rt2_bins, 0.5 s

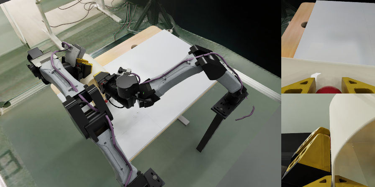R 397 166 219, 100 10 -1, -1 -1 -100, 1. L 466 157 230, 10 -92 -38, -99 -12 1, 24. Camera -109 401 816, 44 -41 -80, -68 -73 0

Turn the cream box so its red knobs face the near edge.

0 127 128 110 128 128 128 255 128 128 110 128 128 129 255
